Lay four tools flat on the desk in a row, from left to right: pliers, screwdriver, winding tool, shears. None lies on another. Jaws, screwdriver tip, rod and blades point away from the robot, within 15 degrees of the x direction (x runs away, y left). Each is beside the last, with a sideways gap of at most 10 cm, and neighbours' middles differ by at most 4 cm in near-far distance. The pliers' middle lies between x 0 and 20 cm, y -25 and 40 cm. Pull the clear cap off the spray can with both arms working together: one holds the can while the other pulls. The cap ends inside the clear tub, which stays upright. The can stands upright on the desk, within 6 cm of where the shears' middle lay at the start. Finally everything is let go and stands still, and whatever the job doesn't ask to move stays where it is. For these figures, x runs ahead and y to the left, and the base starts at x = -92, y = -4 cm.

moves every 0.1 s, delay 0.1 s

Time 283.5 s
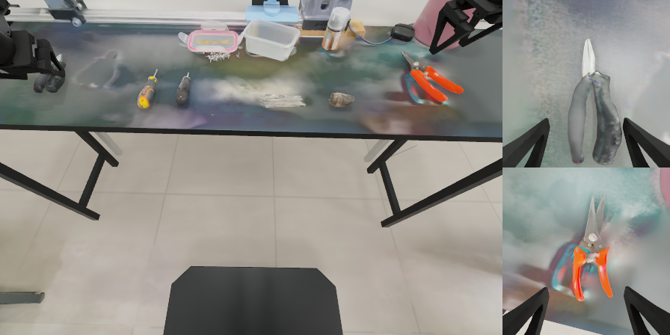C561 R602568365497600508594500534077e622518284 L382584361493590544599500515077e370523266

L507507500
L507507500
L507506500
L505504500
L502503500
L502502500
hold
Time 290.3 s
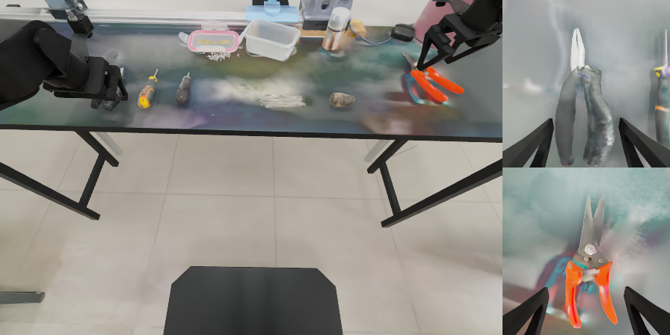C561 R603580365496600509595501533077e618507288 L422586347504591541600500492068e372529270

R502505501 L499486503
R500505501 L499484504
R500506500 L499486503
R501506500 L498486503
R501506500 L497485503
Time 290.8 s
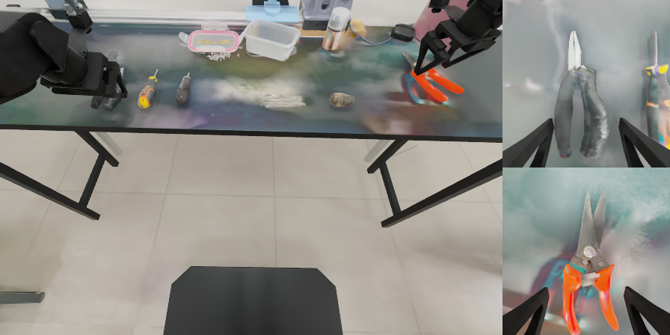C561 R603582366497600509594500533077e617507289 L423584347504591540600500491068e372528270

R501507499 L496483504
R501508498 L496483504
R502509498 L495483503
R502509498 L495483503
R501509498 L494483503
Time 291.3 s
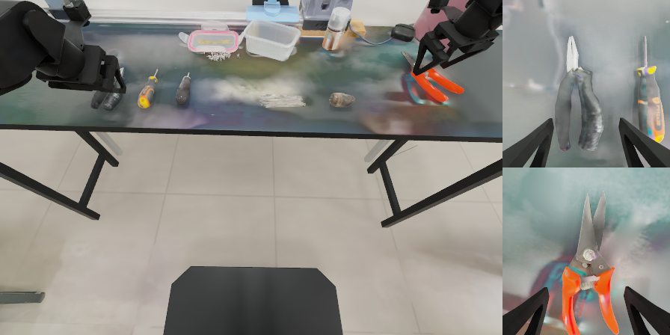C561 R603583366497599510595500533077e616507289 L423581347504592540600500490068e372527270

R501510498 L494482503
R501509498 L493482503
R502509498 L494484503
R502507498 L494484503
R502506498 L494484502
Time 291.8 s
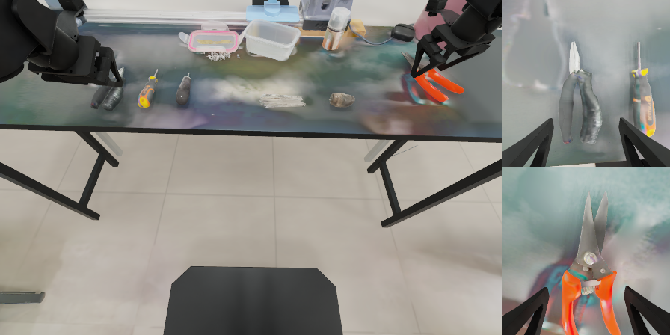C561 R603584366496599510595500533077e616508290 L423577347504592540600500490068e372525270

R502506498 L494482503
R502506498 L494483503
R502506498e497498502 L494484503
R501504498e497497502 L494487503
L494489503
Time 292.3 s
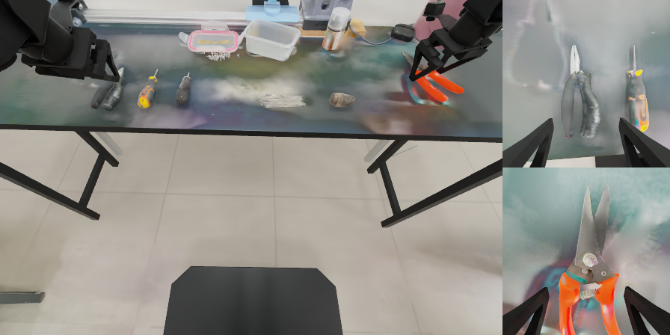C561 R603587366497600508595500532077e616509290 L423574347504591540600500490068e372524270

R500498501 L494491502
R499498501 L494491502
L494491502
R500498501 L495493502
R500498501 L498496501
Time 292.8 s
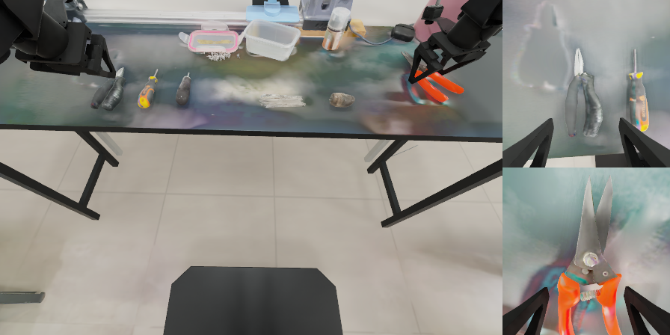C561 R603587365497600508595500533077e615509290 L422572348504591542600500491068e372523270

hold
hold
hold
hold
R500499500500500500460
R500499500500500500460
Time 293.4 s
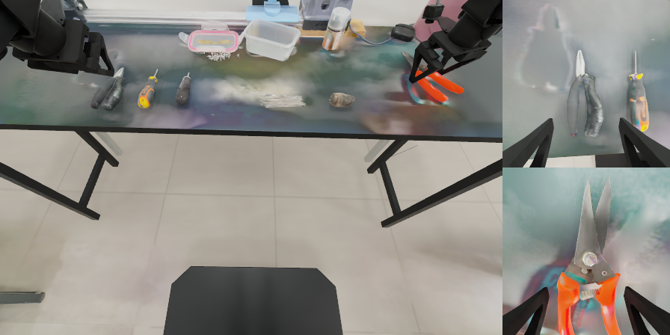C561 R603587365497600508595500533071e615508290 L422571348503591542600500491068e372523270

R500500500500500500460
R500500500500500500460
R500500500500500500460
R500500500500500500460
hold
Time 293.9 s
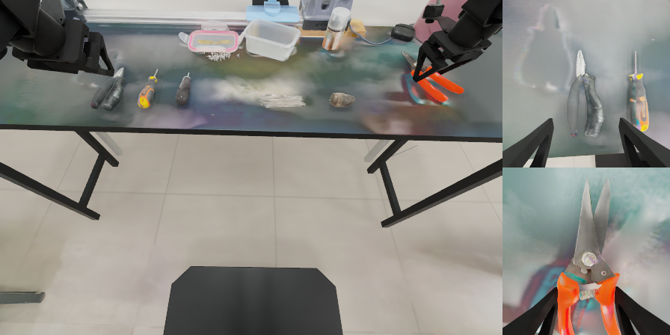C561 R603587365497600508595500533056e615508290 L422571348503591542600500491068e372523270

hold
R500488499
R499476498
R493467498
R487468496501501501490
R481480491
R476488489501501502490
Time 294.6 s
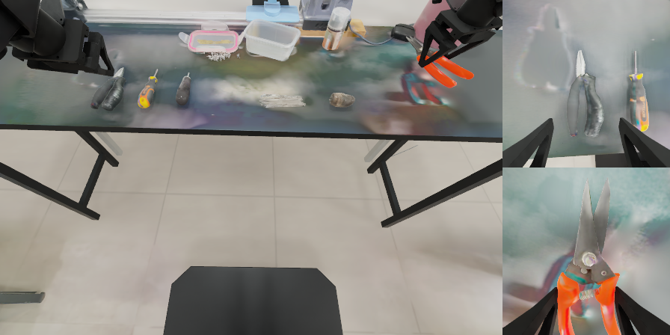C561 R600577366498600508595499531056e615503289 L422571348503591542600500491068e372523270

R468493488500501502490
R464495487500501501490
R465495489500500501490
R461496489500499502490
R456496491501500501490
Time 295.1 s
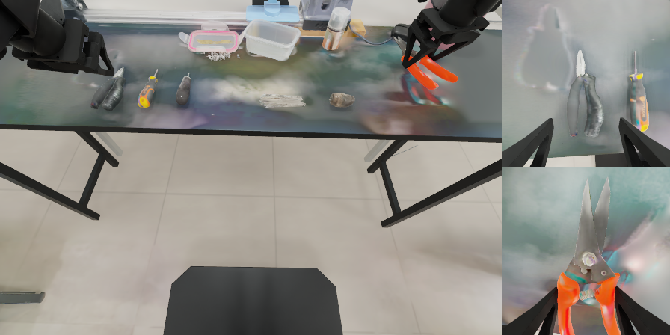C561 R588575361499600507597499524056e615501289 L422571348503591542600500491068e372523270

R452495491501499501490
R463494492500497502490
R465494492501498502490
R466495492501502501490
R456495490500499501490
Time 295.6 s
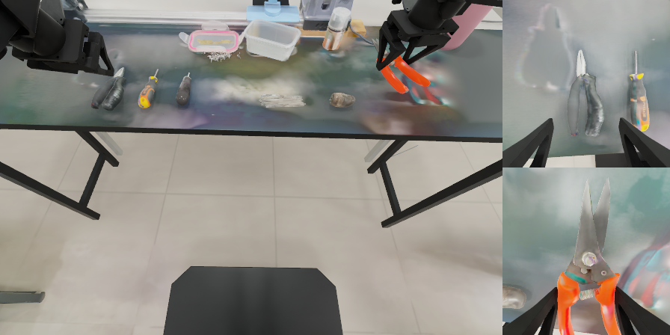C561 R573575358499600508598500518056e611501293 L422571348503591542600500491068e372523270

R463495492501497501490
R465496492501498501490
R466496491500502501490
R456496489
R464497490500498501490
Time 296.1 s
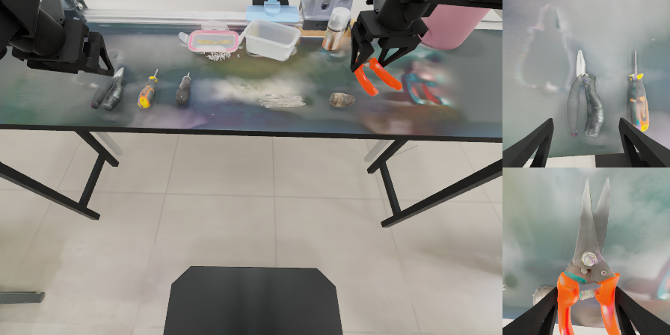C561 R555574356499600508599499514056e604500299 L422571348503591542600500491068e371523270

R467499490
R467500490500501501490
R457499488500501502490
R465499489
R468501489499498501490
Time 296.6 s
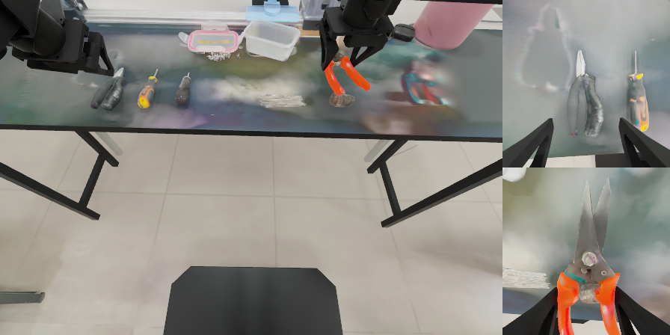C561 R540572354499600509599500511056e595500304 L422571348503591542600500492068e371523270

R468501489499502500490
R457500487500500501490
R465500489
R469501490499499502490
R468501492499503501490
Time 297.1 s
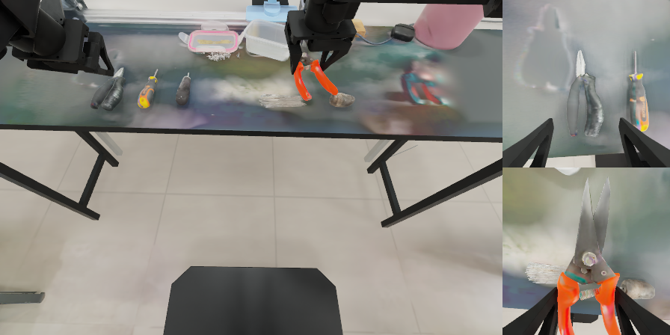C561 R526572351500600510600499509056e584502309 L422571348503591542600500492068e371523269

R458501492
R467501494499500501490e477511508
R473501499500502501490e479512507
R470503502500504502490
R461502501500503501490
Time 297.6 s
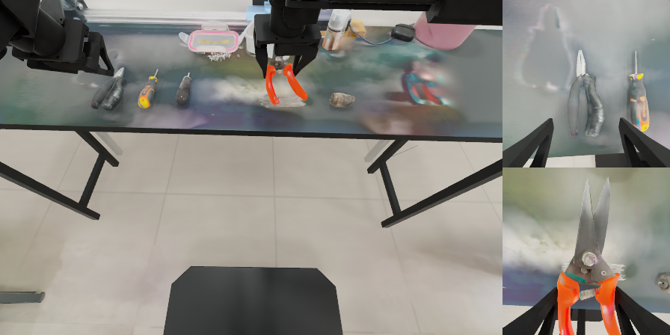C561 R511573348500600509600499505056e572505313 L422571348503591542600500491068e371523270

R468501500
R472502503500502501490
R472503506499504501490
R472503506499504501490
R470505503
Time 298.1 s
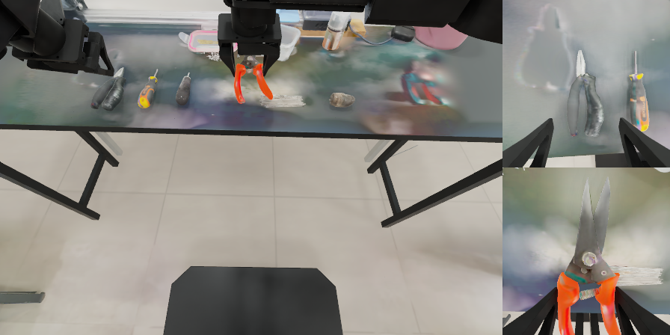C561 R495574350500600509600499502056e558507316 L422571348503591542600500491068e371523269

R475508504500503501490
R485508503499503501490
R489511502
R493513504
R492516502
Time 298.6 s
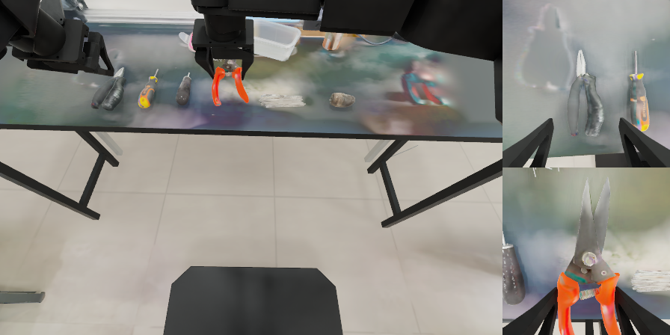C561 R486578352500600508600500498056e547510316 L422571348503591542600500492068e371523269

R492512499
R495509500
R498508502
R499509501500501500490
R499510499
